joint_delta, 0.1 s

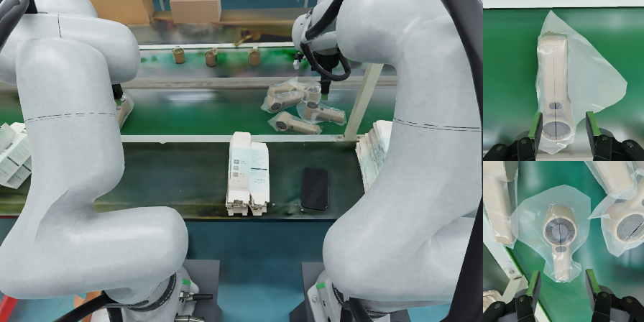R joints 2 35 -4 -94 -8 124 -72, 665 -268 100, -9 -14 -99, 97 -22 -5, 54. L joints 10 48 22 -85 -26 134 -137, 661 567 59, 12 1 -99, -2 100 1, 51. Camera -110 5 717, 59 4 -80, 3 -100 -3

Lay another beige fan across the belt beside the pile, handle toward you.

R501494499492499503501499 L483466515472517470493499
